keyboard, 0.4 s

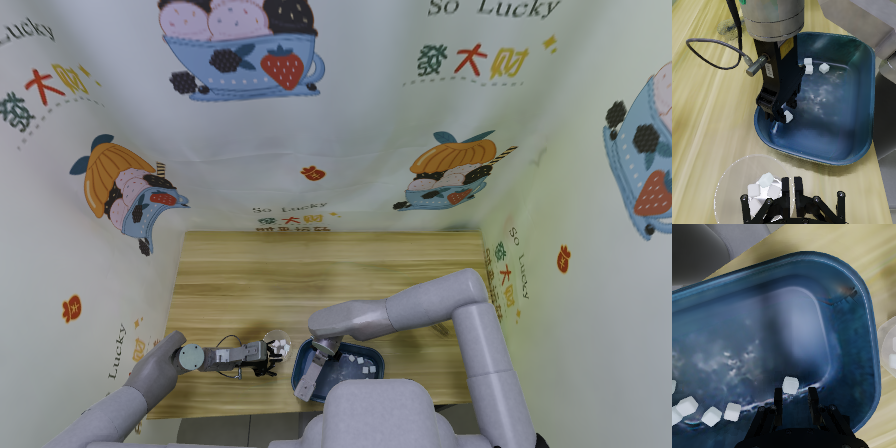R -60 1228 236, -10 99 0, -89 -9 45, 27. L -187 1173 216, 75 65 13, 11 7 -99, 5. Camera 1272, -2 88 47, 100 2 0

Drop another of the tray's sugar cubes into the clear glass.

R> f21 L> x5
